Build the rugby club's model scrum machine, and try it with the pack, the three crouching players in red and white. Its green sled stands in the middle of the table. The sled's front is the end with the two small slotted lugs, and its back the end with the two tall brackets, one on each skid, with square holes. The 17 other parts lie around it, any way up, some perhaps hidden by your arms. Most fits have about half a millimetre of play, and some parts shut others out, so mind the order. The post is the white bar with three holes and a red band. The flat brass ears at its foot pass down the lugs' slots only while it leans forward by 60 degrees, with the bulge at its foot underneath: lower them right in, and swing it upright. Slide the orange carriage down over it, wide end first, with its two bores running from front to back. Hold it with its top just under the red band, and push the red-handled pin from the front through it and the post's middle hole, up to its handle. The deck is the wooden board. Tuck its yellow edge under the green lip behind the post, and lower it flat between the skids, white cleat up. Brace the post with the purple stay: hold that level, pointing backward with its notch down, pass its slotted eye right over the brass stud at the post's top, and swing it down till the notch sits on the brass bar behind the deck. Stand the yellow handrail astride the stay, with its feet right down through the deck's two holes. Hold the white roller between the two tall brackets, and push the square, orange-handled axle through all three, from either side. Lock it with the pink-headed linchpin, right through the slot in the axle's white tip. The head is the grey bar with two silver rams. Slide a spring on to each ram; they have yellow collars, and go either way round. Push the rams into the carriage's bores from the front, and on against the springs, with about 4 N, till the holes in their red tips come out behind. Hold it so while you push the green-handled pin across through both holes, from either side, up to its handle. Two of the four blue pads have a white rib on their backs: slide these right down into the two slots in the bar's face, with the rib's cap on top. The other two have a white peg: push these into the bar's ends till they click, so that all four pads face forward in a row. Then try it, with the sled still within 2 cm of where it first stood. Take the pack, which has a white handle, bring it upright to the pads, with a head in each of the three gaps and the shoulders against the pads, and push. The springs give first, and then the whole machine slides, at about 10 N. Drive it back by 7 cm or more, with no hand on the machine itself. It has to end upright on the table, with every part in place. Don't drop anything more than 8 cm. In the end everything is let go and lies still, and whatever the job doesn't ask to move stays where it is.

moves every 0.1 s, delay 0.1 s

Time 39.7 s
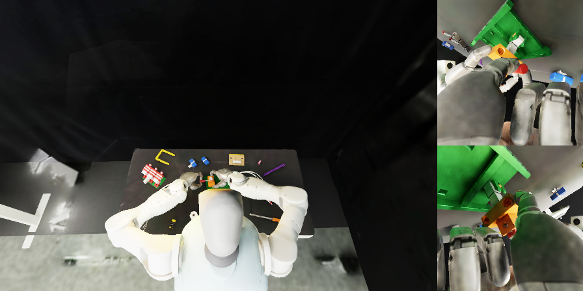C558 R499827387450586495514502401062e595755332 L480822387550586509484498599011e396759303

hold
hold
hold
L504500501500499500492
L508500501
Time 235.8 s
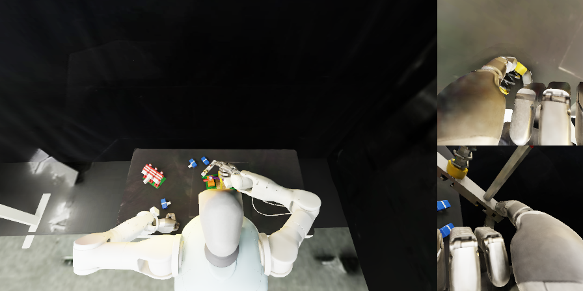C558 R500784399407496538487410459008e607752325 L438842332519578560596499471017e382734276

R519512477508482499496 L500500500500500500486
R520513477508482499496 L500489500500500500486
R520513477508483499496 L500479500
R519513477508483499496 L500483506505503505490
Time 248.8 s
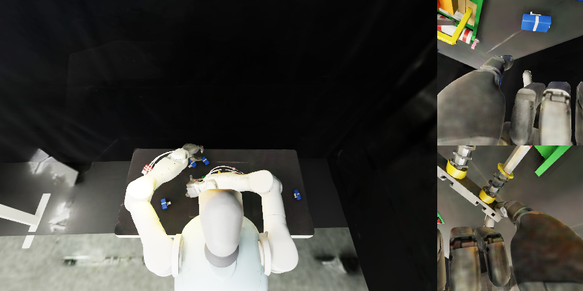C558 R468826373483592537598513512007e559734346 L479808427538592512503486599027e416736333

hold
hold
hold
R509500502
R519500504
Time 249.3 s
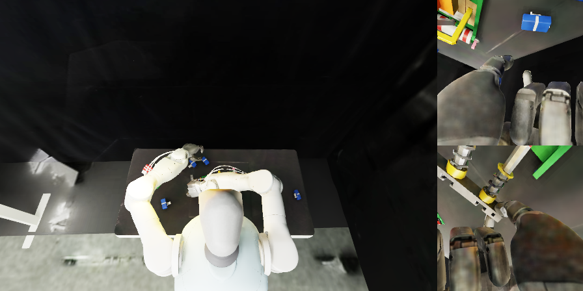C558 R470826373483592537598513512007e559733346 L479808427538592512503486599027e416736333

R520500505
R517499504
R513499503e503490500
R510500503e500489500
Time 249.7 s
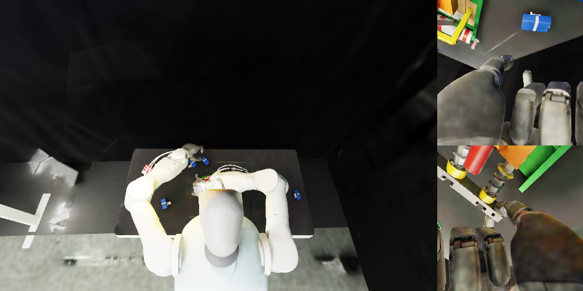C558 R477826375483592537598513512007e564731346 L479808427538592512503486599027e416736333

R504500501
hold
hold
hold
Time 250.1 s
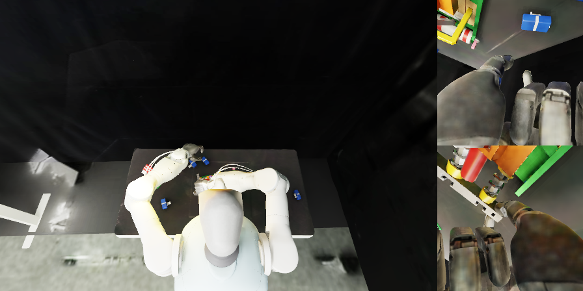C558 R479826375483591537598513512007e564728346 L479808427538592512503486599027e416736333

R500500500499500500515
R500500500499500500515
R500500500500500500510
hold
hold
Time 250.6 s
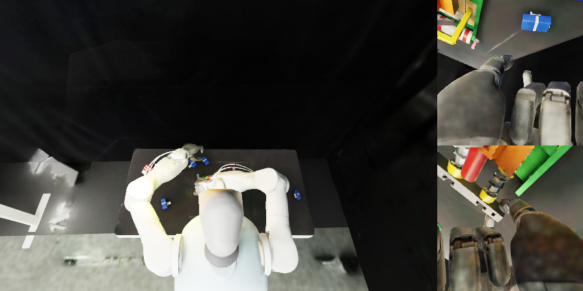C558 R479826375483592536598513512017e564728346 L479808427538592512503486599027e416736333

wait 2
R500492499
R499483497
R499481497
R499482498
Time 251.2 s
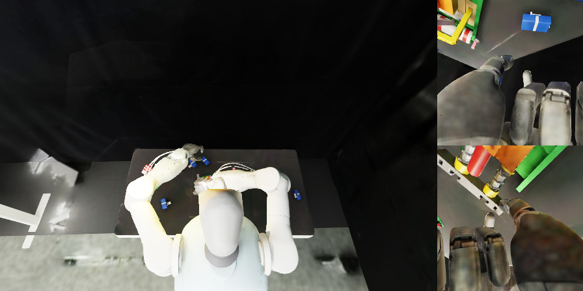C558 R479821374483592536598513512017e565726345 L479808427538592512503486599027e416736333

R499490499
R500497500
hold
hold
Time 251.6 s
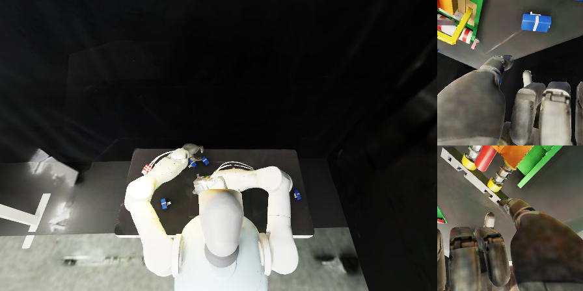C558 R479818374483592536598513512017e567723345 L479808427538592512503486599027e416736333

hold
R507488505495506506500 L500500500500500500489
R514477512491511511500 L500500500500500500489
R522468521487517516500
R526463523484521521500
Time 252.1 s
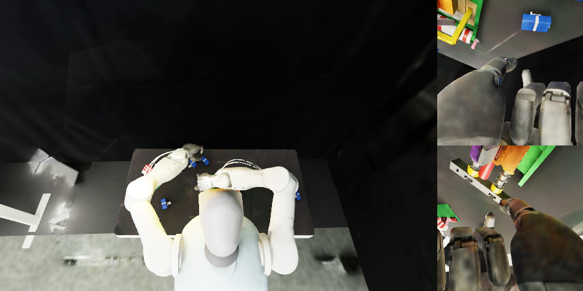C558 R483811377476593530597525498017e576723344 L479808427538592512503486599018e416736333

R529466526483522522500
R530469526482522523500
R531472527481523523500
R532475527481524524500
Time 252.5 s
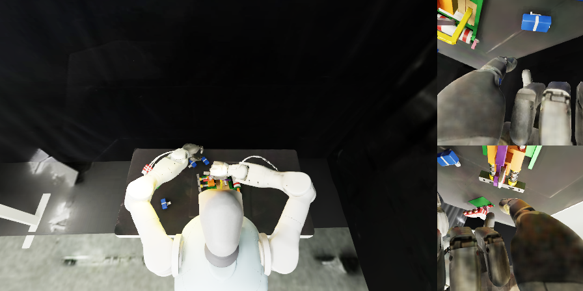C558 R495797387453586517576550458017e595726337 L479808427538592512503486599018e416736333

R532479528481524524500
R532483527481524524500
R533487527481524525500 L508491492503505504500
R533490528480525524500 L516481484507511508500
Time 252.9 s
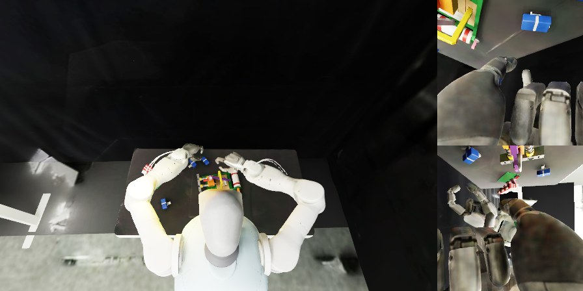C558 R507789397432571516539554425017e606733330 L479808427538592512503486599018e416736333

R533494528480525524500 L525475475510517510500
R533498528480525525500 L533474468512520511500
R532504528480525525500 L537480463511522511500
R532506527480524525500 L537486460510522510500
